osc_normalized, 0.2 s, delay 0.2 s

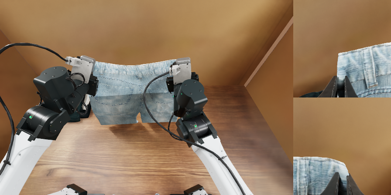R 380 -186 504, 99 -11 13, -14 -96 24, 9. L 372 152 499, 98 -9 -15, -13 -93 -34, 9. Camera -41 -67 838, 64 2 -77, 1 -100 -3

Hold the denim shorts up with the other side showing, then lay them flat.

[-0.107, 0.000, 0.022, 0.011, 0.002, -0.004, 1.00, -0.113, 0.003, 0.040, 0.000, -0.016, 0.000, 1.00]
